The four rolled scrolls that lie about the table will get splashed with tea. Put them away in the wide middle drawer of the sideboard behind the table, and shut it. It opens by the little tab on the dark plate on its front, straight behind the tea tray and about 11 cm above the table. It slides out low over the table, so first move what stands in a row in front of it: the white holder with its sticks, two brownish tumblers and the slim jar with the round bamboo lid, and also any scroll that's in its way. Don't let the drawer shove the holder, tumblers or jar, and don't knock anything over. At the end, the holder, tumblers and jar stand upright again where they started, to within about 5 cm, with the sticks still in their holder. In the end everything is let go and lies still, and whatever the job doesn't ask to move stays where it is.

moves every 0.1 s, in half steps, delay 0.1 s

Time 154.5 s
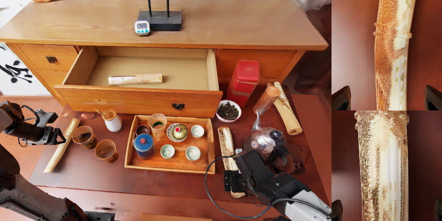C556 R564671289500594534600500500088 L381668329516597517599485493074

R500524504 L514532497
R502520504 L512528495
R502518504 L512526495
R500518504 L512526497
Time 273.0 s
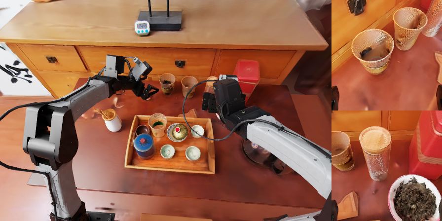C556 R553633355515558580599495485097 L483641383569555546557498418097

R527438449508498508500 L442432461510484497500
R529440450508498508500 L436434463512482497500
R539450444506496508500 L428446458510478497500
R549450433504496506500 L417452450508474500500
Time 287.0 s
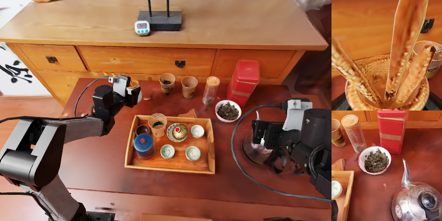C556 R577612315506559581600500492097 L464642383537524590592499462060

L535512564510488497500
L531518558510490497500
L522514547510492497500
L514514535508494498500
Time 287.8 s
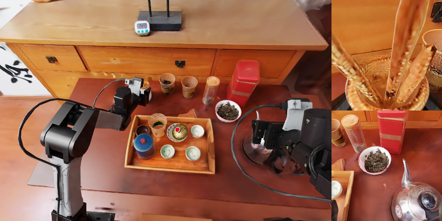C556 R577612315506559581600500492097 L472657394532524592594499467060

L505490512508498498500
L505496512506498498500
L505500510
L504506508
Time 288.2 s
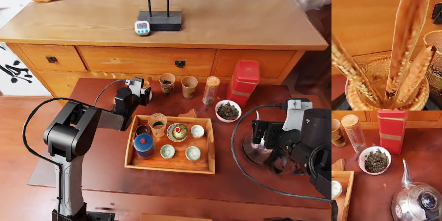C556 R577612315506559581600500492097 L472658395532521592595499468060

L502512506
L502518506
L502518504
L502518502
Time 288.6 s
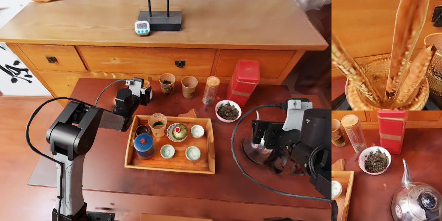C556 R577612315506559581600500492097 L473658396532519593595499468060

L502518502
L502518502
L502518500
L500518500498500502538
L500518500498500504538
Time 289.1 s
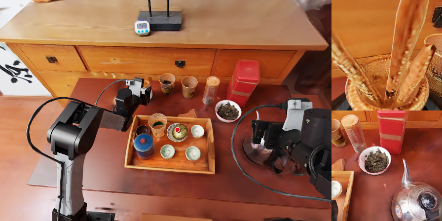C556 R577612315506559581600500492097 L473658396532518593595499468060

L502514500498500502520
L502508500
L500508500
L502508500
L502508500
L502508500
L502508500
L502508500
L500506502
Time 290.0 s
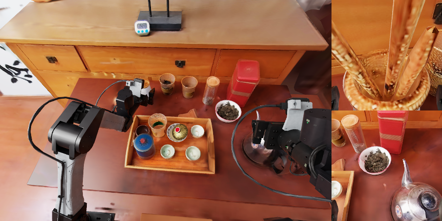C556 R577612315506559581600500492097 L473659396532519593595499468097

hold
hold
hold
hold
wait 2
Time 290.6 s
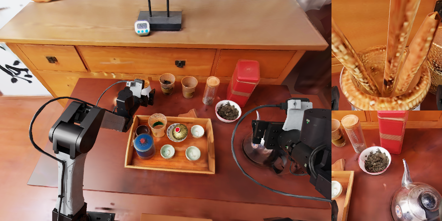C556 R577612315506559581600500492097 L473660396532520593595499468097

hold
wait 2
L493490480
L486480463
L477470437
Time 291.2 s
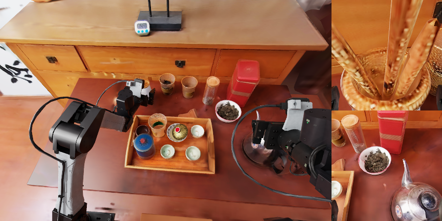C556 R577612315506559581600500492097 L473660396532520593595499468097

L472446423
L470422421506500500500
L466420424
L460430422502498500500
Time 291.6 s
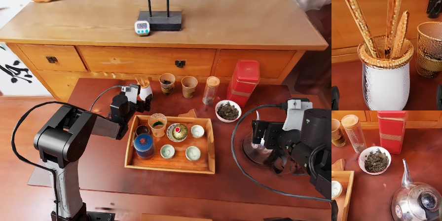C556 R577612315506559581600500492097 L469658386532522592595499468097

L456442422
L465456442
L457458446496496500500
L447464441490496503500
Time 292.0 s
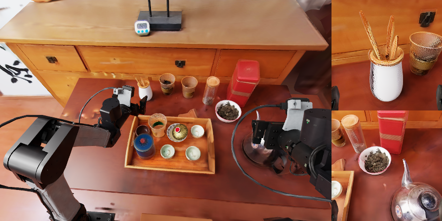C556 R577612315506559581600500492097 L466648375532521593595499468097

L436452431490494503500
L451450448
L453454448496496500500
L451468440488496501500
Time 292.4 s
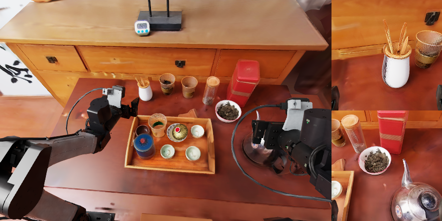C556 R577612315506559581600500492097 L458641367527527592596499472097

L442460431488496501500
L459458450
L459462450496498498500
L455478440486498501500
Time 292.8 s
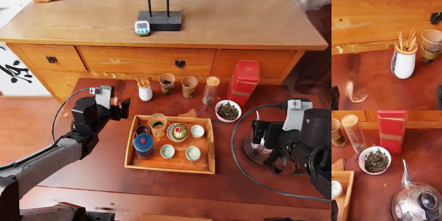C556 R577612315506559581600500492097 L450635360523533591597498476097

L449466437488496501500
L442440431492496500500
L434432425488494503500
L428410424492492502500
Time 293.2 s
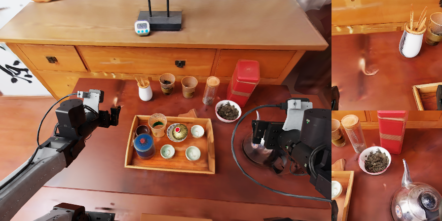C556 R577612315506559581600500492097 L441633348518548586598498481097

L428392426496492502500
L430398425496492502500
L434410429494492504500
L451428442498496502500
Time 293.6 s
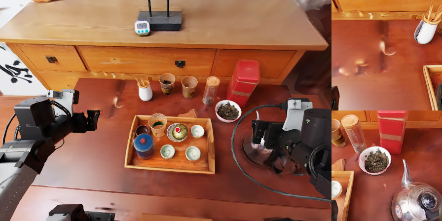C556 R577612315506559581600500492097 L427621335509558581600498491097

L466442456500500502500
L487464473
L499476486504506500500
L505484490506506500500
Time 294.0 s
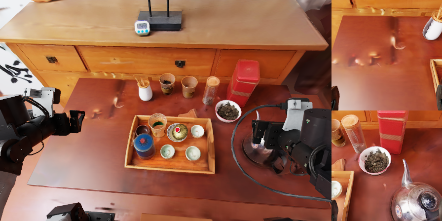C556 R577612315506559581600500492097 L420614329505560580600500494097

L505488490504504498500
L503488490
L503488490
L503488490
L504488492
L504488492
L504488492
L502488492
L504488492
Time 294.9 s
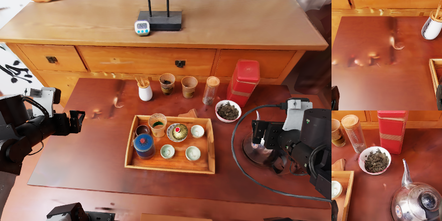C556 R577612315506559581600500492097 L420614329506560580600500493097

L504488492
L502490492
L502490492
L502490492
L502490492
L502490492
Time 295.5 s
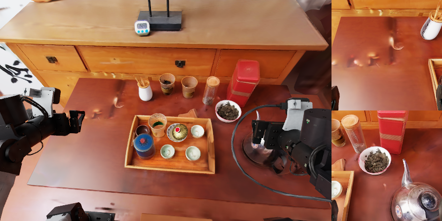C556 R577612315506559581600500492097 L420613329506560580600499493097

L504492494
L502496496
hold
hold
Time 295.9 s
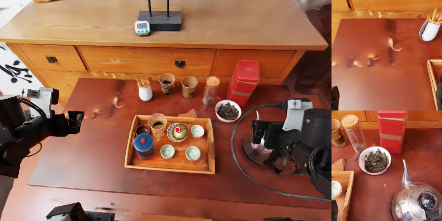C556 R577612315506559581600500492097 L421612328507559581600499492097

hold
hold
hold
hold
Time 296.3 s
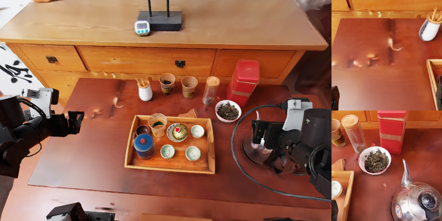C556 R577612315506559581600500492097 L421612328507559580600499492097

hold
hold
hold
hold
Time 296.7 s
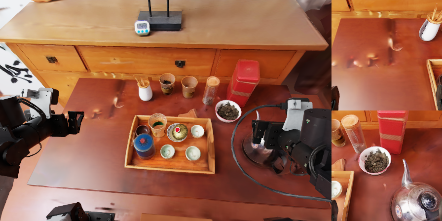C556 R577612315506559581600500492097 L421612328507559580600499492097

hold
hold
hold
hold
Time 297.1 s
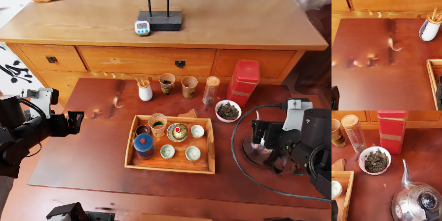C556 R577612315506559581600500492097 L421612328507559581600499492097

done
